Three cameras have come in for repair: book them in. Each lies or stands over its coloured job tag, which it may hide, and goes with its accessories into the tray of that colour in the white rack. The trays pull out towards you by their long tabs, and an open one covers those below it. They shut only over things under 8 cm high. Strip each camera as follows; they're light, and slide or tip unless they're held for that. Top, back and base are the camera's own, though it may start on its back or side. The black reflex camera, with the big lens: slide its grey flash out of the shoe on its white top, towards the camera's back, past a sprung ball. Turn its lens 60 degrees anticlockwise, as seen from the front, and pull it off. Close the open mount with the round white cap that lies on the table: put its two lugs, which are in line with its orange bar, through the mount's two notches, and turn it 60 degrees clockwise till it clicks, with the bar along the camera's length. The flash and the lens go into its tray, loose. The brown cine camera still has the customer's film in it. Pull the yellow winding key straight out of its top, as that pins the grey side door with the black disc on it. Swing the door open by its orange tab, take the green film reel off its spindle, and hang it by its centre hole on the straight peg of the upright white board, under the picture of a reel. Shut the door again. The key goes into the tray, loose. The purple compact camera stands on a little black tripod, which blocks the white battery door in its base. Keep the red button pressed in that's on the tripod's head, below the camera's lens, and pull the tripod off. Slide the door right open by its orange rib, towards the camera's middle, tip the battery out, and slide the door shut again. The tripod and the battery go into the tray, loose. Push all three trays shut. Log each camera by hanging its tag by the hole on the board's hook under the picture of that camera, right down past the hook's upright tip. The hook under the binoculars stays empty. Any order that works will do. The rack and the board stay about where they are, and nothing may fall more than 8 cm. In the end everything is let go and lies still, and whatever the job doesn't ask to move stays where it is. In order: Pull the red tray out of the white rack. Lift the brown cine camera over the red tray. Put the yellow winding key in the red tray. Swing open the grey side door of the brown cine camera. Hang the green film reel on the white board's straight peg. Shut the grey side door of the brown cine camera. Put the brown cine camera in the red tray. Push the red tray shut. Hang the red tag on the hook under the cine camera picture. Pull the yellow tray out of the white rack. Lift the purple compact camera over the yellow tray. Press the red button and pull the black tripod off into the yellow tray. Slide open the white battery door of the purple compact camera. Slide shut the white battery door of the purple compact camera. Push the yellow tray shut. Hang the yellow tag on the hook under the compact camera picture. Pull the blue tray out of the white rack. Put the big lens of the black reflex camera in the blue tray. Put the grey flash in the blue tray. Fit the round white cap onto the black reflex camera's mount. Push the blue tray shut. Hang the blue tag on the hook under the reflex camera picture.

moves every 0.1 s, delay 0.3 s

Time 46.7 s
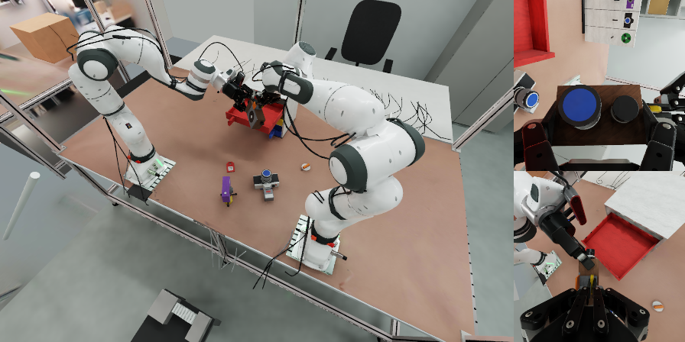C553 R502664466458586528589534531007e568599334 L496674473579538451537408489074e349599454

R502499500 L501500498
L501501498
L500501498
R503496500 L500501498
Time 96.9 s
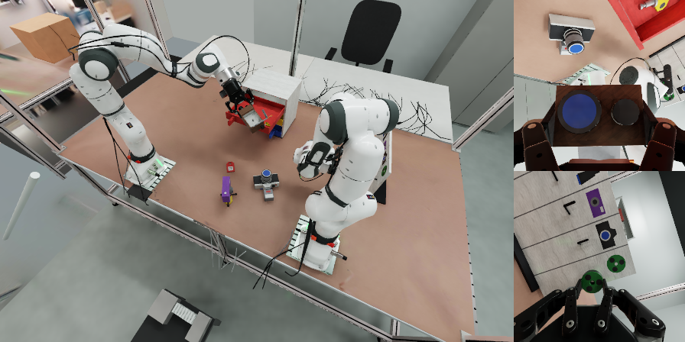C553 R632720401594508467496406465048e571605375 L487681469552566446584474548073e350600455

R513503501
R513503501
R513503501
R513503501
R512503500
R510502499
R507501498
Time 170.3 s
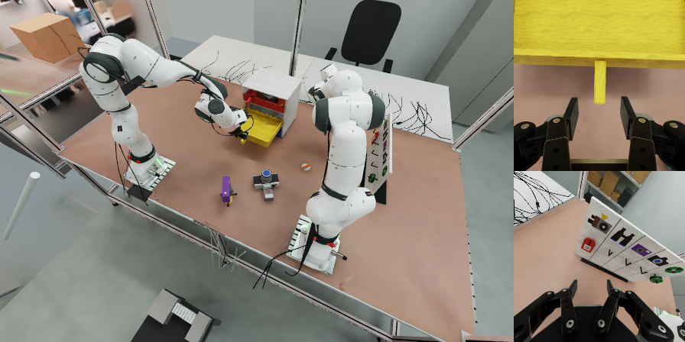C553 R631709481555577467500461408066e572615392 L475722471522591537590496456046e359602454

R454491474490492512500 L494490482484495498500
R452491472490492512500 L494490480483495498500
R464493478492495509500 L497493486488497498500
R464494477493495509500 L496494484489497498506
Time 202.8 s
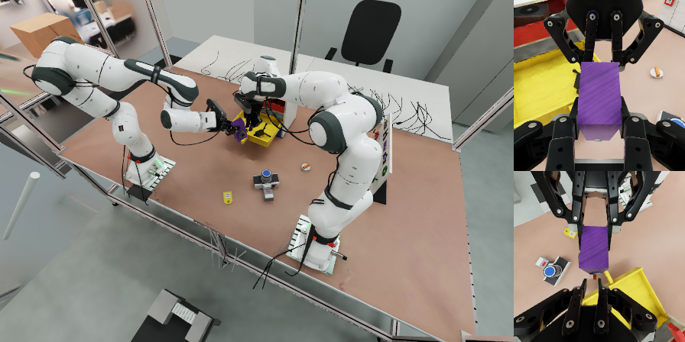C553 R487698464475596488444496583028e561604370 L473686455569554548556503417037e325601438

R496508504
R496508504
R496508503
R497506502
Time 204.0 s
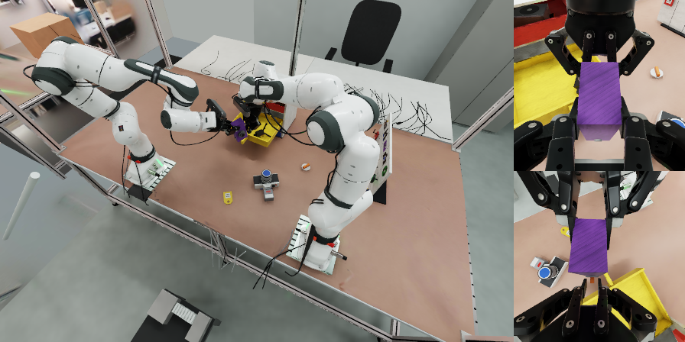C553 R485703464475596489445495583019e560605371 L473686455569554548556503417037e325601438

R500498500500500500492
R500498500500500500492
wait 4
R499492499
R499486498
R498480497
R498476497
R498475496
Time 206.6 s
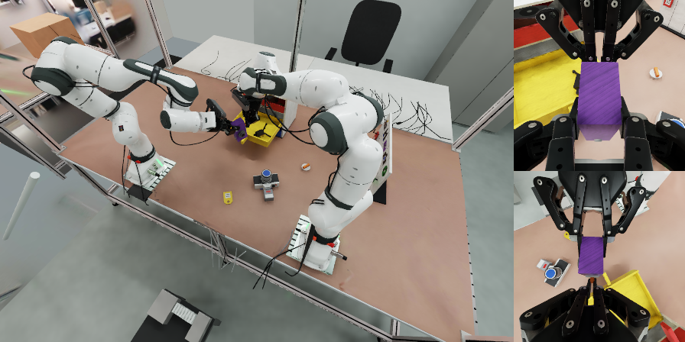C553 R485693463474596488444495583008e561604369 L474685455569553548556503417037e325601438

R499498501 L499504501
R499498501 L499504501
R499498501 L499504501
R499498501 L499504501
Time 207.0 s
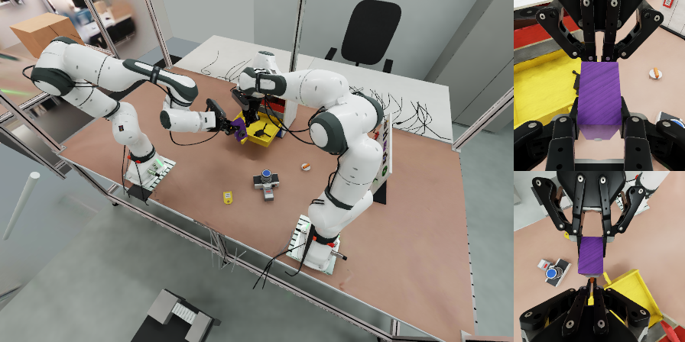C553 R485692463475596489445495583008e561604368 L474685455570553548556503417037e325601437

R499498501 L499504501
R499498501 L499504501
R499498501 L499504501
R499498501 L499504501
R499498500 L499504501
R499499500 L499504501
L500504501
R499499500500500501520 L500504501
R499499500500500501520 L500504501
R499499500500500501520 L500504501
R502504499499500500510
R507514497 L504495499
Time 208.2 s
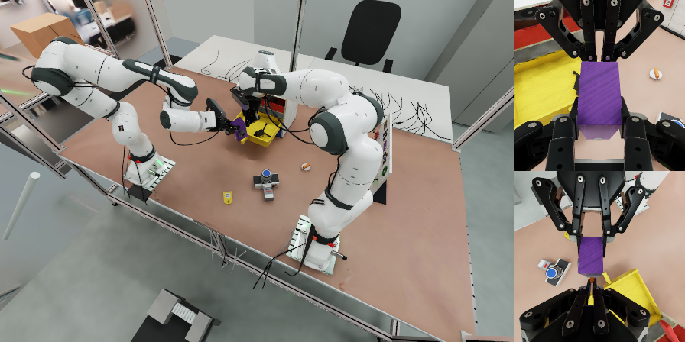C553 R484691463475596489445495583013e561604368 L473685455569553549556503417037e325601437

R509518497497501499500 L504492499
R508517498497501499500 L504491499
R506513500 L504492499
R503508502 L503494499
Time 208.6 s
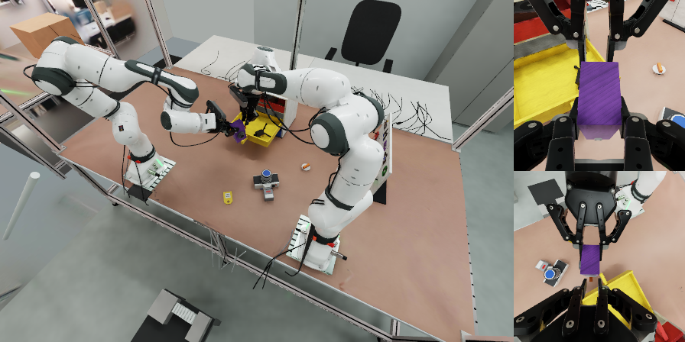C553 R483688463474596491444493583028e561604368 L472688455568555549556504417037e326601438

R500503502 L501497500
R498499502
R506492506
R513485511
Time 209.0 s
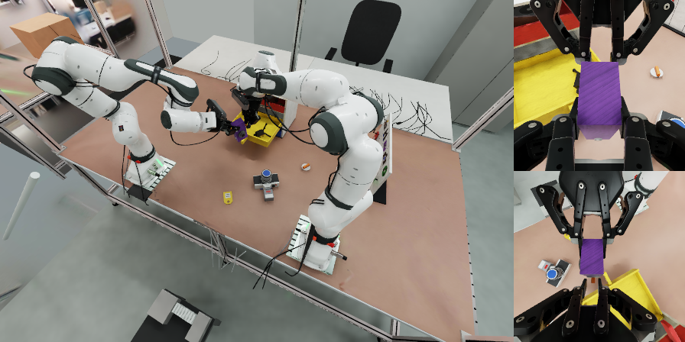C553 R485692463475596488446496584028e561604368 L474686455569554548556503417037e326601438

R520480515
R525475516
R527469502 L500502513498497502490
R528464489 L500504526495495504490
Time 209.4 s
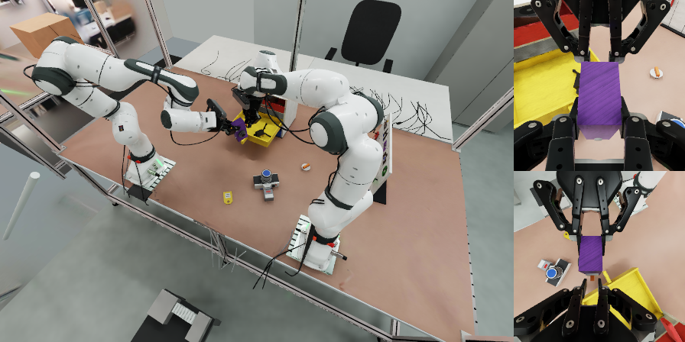C553 R486692464474596489446495584028e561604369 L474686455569554548556503417037e326601438

R523463472 L502507539495494505490
R519464460 L504510547495495506490
R517469451 L505513549496496506490
R514480459 L505512535497498505490
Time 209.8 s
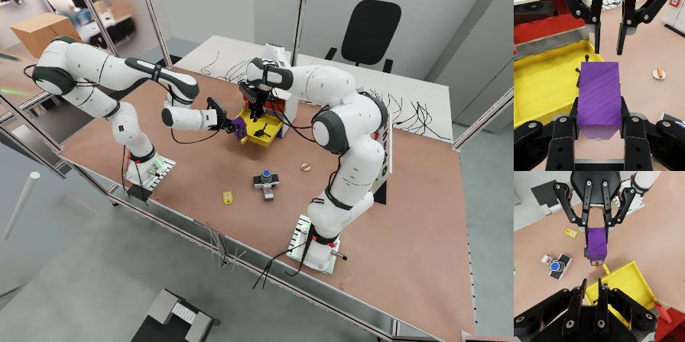C553 R494685467474596489446495584028e564603367 L473686459567556549559500419037e326601439

R512485461 L507513534497498505490
R510487462 L508514534497498505490
R510487462 L509515540497498505490
R507489469 L509513531497499505490
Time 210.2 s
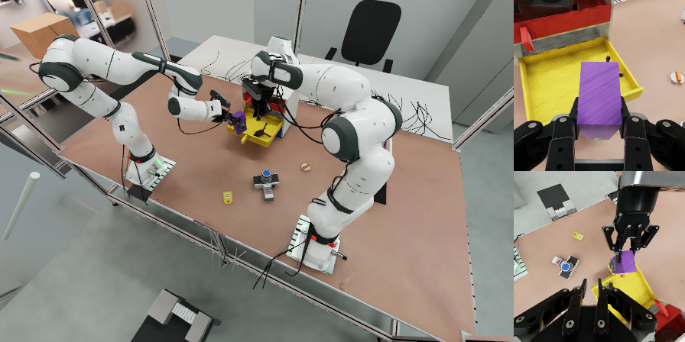C553 R498676458474596489445494584028e568600358 L473688472562560550564499423037e329600441

R505492477 L509521530496498505490
R503496485 L509528528495497506490
R502499489 L508524520496498505490
R501500491 L511525515494500508490
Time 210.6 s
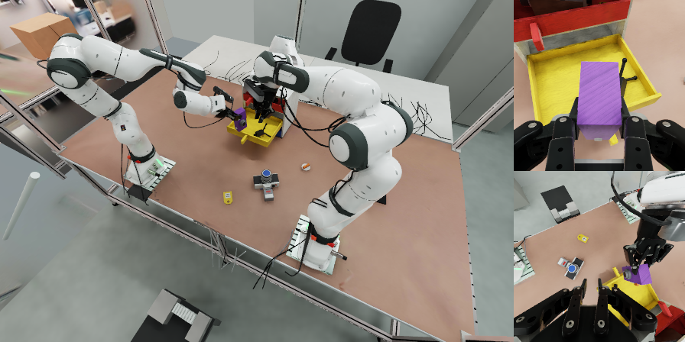C553 R500672450474596489445494583028e571599351 L474692483558565550567497426037e334599445

R501499492 L513525511492501510490
R501498494 L517518512489502514490
R501497496 L520513513487502517490
R501498498 L522508514485503519490
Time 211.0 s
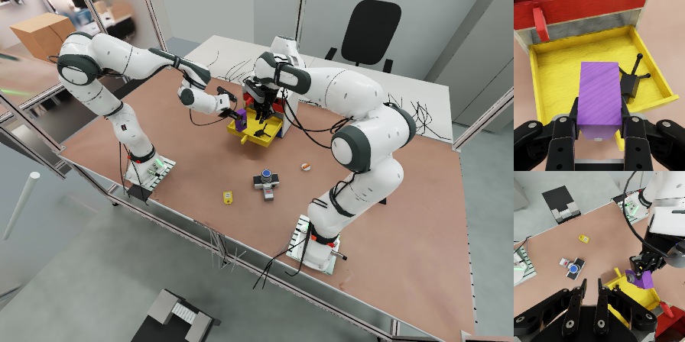C553 R500672448474596489445495583028e571599349 L474698488553570548570497428037e340599448

L522505514485503520490
L523506512485503521490
L523507511484503521490
R500501502 L524509511483503521490
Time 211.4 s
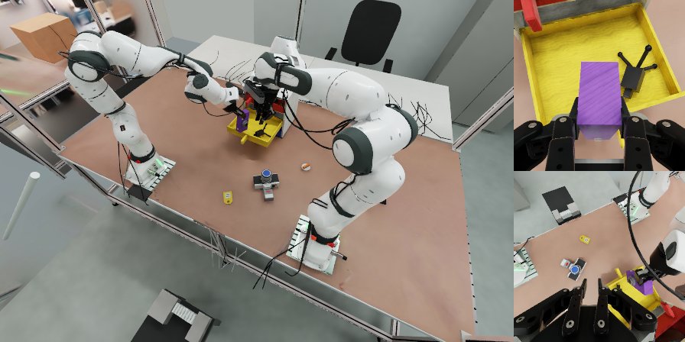C553 R500672447474596489445495583028e572599347 L478701493541584536570496429037e346599453

R500501502 L525511511483503521490
R500501502 L526513512482503521490
R500501502 L526514512482503522490
R500501502 L525515513482503520490
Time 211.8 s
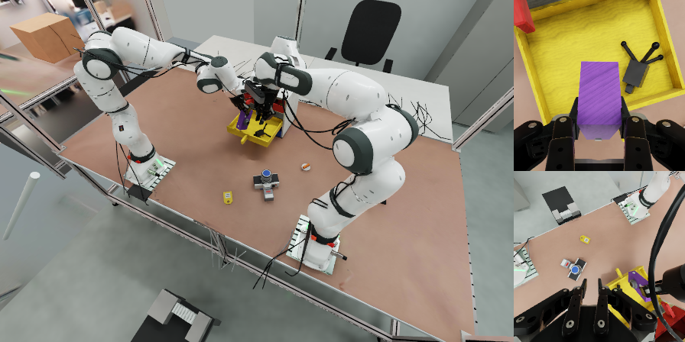C553 R500672447474596489445495583028e572599347 L482701497524595520571497429037e356601458

R500500502 L523515512484502518490
R500500502 L520515511486502515490
R500500502 L514512507490502511490
R500500502 L511509504491502509490
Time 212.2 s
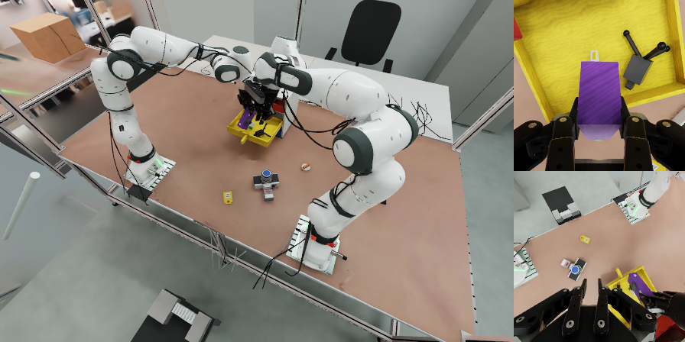C553 R500672447474596489445495583028e572599347 L487703500505600504571499429037e371607465

R500500502 L508507503491502509490
R500500502 L506506503490502509490
R500500502 L506507504490502510490
R500500502 L507509505490502509490
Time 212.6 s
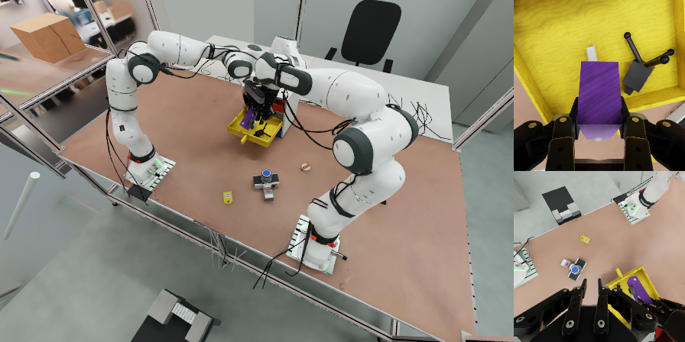C553 R500672447474596489445495583028e572599347 L491706503494600495571501429037e382614471

R500500502 L506509504492502507490
R500500502 L505508502494502505490
R500500502 L502506500495501503490
R500500502 L500503499496501502490
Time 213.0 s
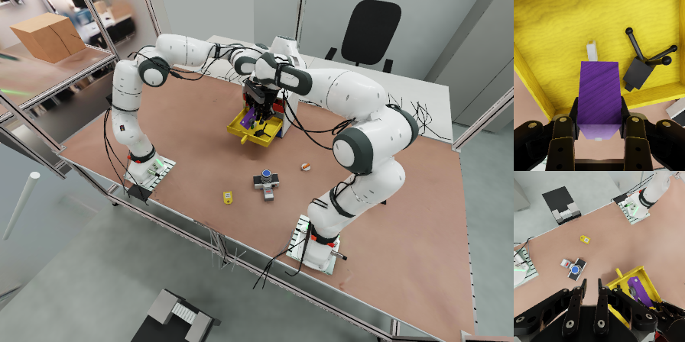C553 R500672447474596489445495583028e572599347 L492706504486598489570501429037e388620474

L498501498496501502490
L497501498496502502490
L498502499497501502490
L499504499
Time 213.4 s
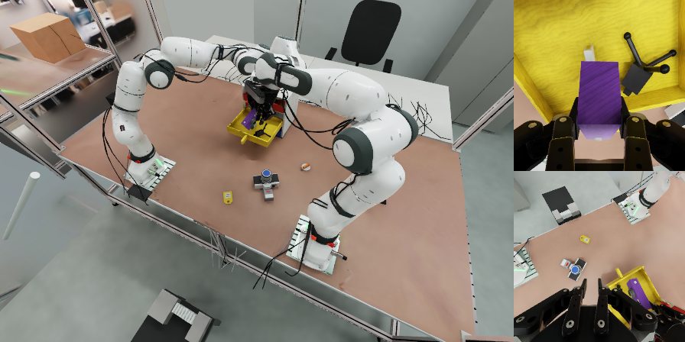C553 R500672447474596489445495583028e572599347 L494707505485598486570501429037e392623476

L501504499
L501502499
hold
hold
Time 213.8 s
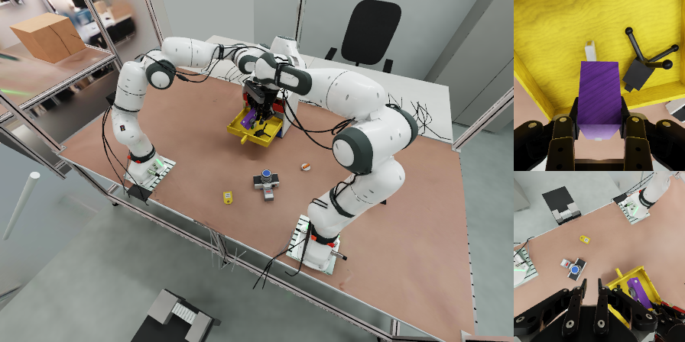C553 R500672447474596489445495583028e572599347 L493708505483597484570501428037e392624477

L499498500
L499499500
hold
hold
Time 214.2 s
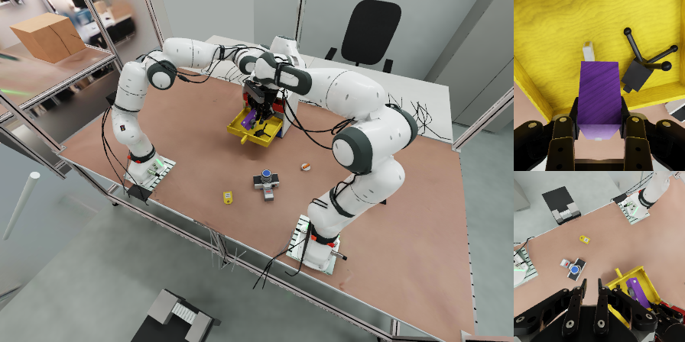C553 R500672447474596489445495583028e572599348 L494708505483597484570500428037e393625477

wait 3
R511490500499503502500 L495487497
R522481501498507504500 L492475494
R534479507496511506500 L493473494502503497490
R541480510495514508500 L495475494503505494490
R539484510494514510500 L495483495504507493490
R533494513493514511500 L495490494506509491490
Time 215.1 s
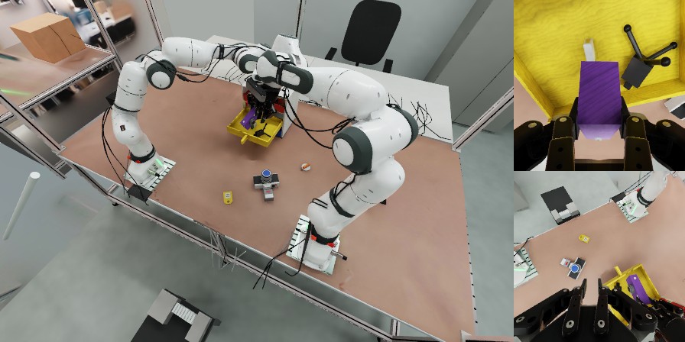C553 R503670449474596490448495585028e572599348 L493706504483597484569500428037e392624477

R527502516493513511500 L496494493507511489490
R523508519494511511500 L496495493508511488490
R518516523493511511500 L495495491509512487490
R514523527493510511500 L495494490509512487490
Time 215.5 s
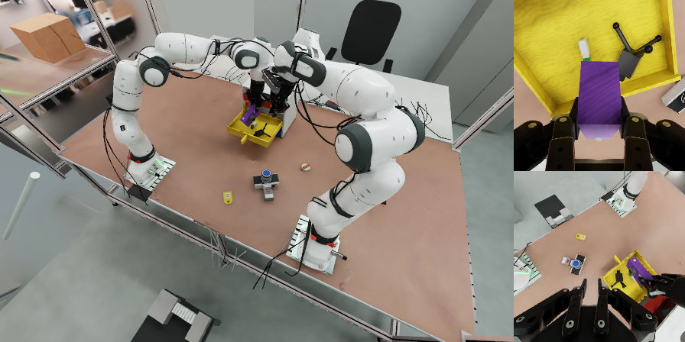C553 R519667456466594490462496593028e574599348 L494699502490599487563496423037e387618474

R511524530494509511500 L495494491509512487490
R507527534495509511500 L496494490509512487490
R503529536495510511500 L497494489508512486490
R500528536495510511500 L498495489508512487490
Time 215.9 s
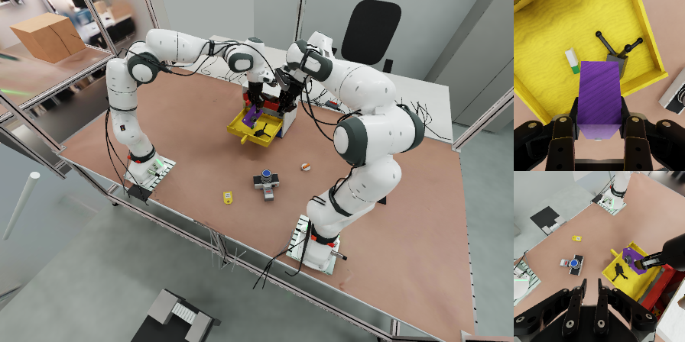C553 R526672462460591489473500596028e575599352 L496697498501600492555493417037e381613470

R492530534495510511500 L499495487507512486490
R486531533495510512500 L500495486506512486490
R482530530495510511500 L501494485505512486490
R478526524495509510500 L501494484504512485490
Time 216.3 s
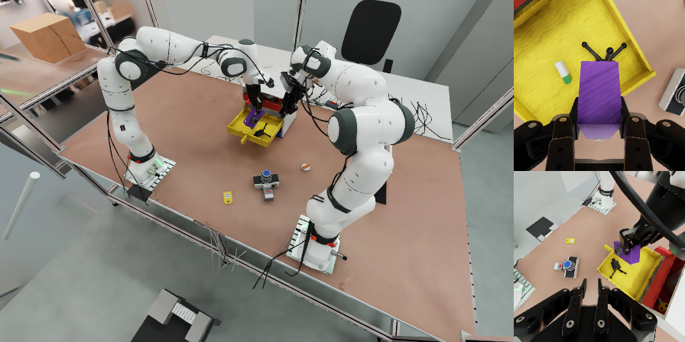C553 R529682471453587488483505598028e573601362 L498695494513599497544491410037e374608466

R476520519496509509500 L501494485503511485490
R475513514497508508500 L500494487502510486490
R477506510498507507500 L498495490502508489490
R482499506499505506500 L499494491502508489490
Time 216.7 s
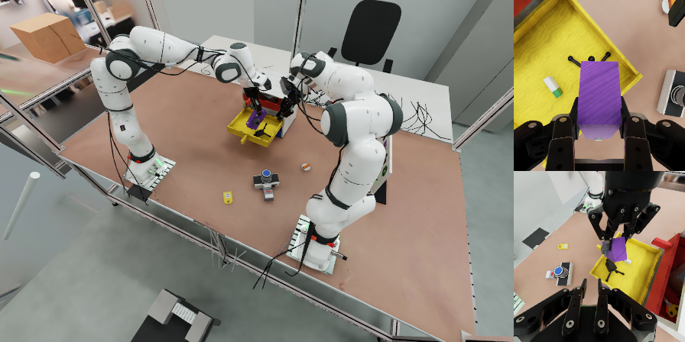C553 R525693478446583487491510599028e571604371 L500694489526597498531490405037e369605463

R486495505499504505500 L500493491502508488490
R490494504500504504500 L500493491502508488490
R491494504500504504500 L499494491502507489490
R491495503500503504500 L497495494502505492490
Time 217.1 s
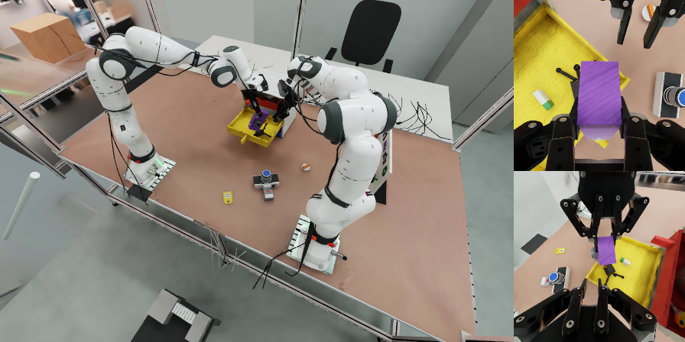C553 R521697480443581487495513599028e570606375 L502693485537593495520487403037e365604461

R491495503500503504500 L498494495502505491490
R493496502500503503500 L499493495501506490490
R496498501 L499492495501507489490
R498499500 L497494497502505492490
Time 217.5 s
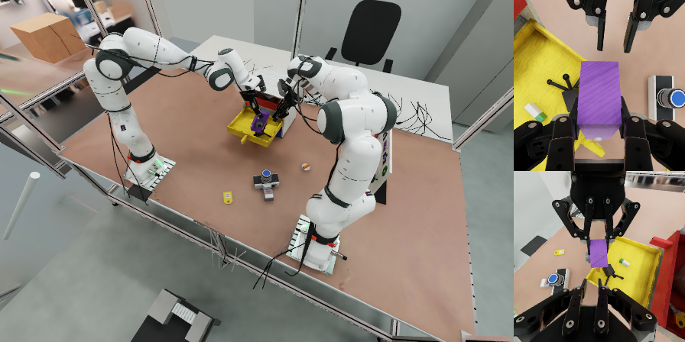C553 R520696481442580487496513599028e570606375 L503693483543590492513486402037e363603460

L495495500502502494490
L495495501502500496490
R501501498 L495495502502500497490
R501501498 L495495502502500497490
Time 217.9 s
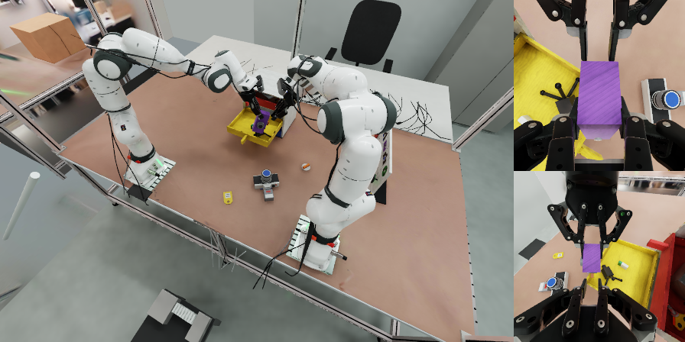C553 R518695482440579489498513599028e570606375 L504692481549586489505484401037e362603460

R501501498 L496495502502500497490
R501501498 L495496501
R501501498 L496497501
L497498500
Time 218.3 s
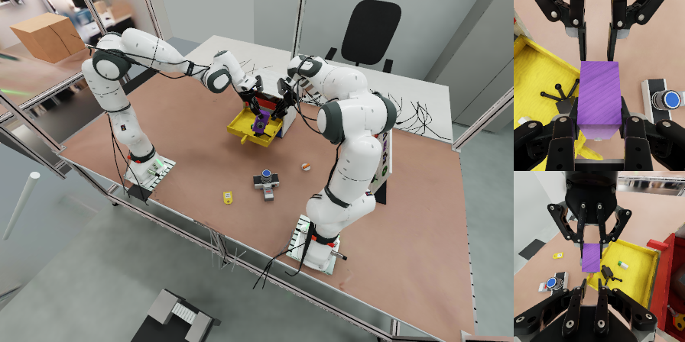C553 R518695482440579489498513599028e570606375 L504692481550586489504485401037e361602459

hold
hold
L502501500
R500498499 L503501500
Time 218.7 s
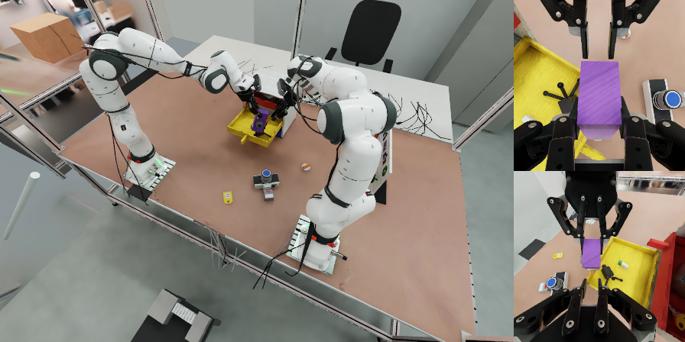C553 R518696482440579489498513599028e570606375 L503691481552585490504486401037e360602458

R500498499 L503501500
R500498499 L503501500
R500498499 L503501500
L503501500
L503501500
L503501501
L503501501
L503501501
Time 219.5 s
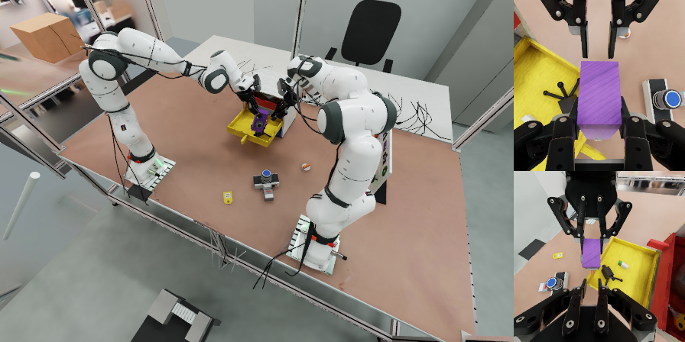C553 R518695481440579489498513599028e570606375 L502691481552585490504486401037e359602458

L503501501
L502500500
L502499500
L502499500
hold
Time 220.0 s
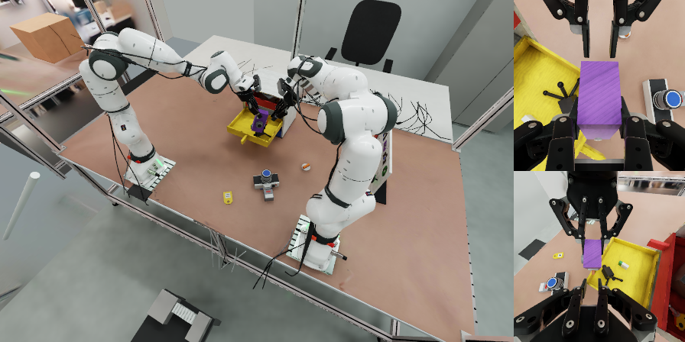C553 R518695481440579489498513599028e570605375 L503691481552585490504486401037e360602458

hold
R493506499501499499500
R486511497501499497500
R482517496
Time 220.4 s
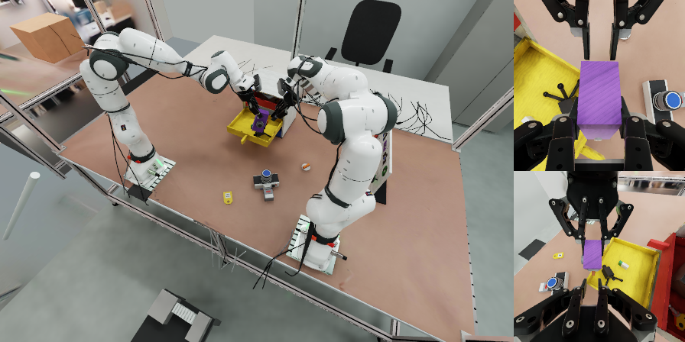C553 R518695481440579489498513599028e570605375 L503691481552585490504486401037e360602458

R482520496
R487518497
R491515499
R494511502
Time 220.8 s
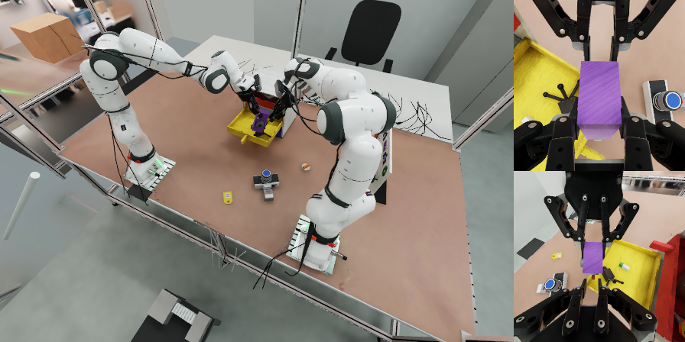C553 R514698480441580489497511599028e569605375 L503691481552585490504486401037e360602459

R496508503
R496506504
R496506504
R496506504
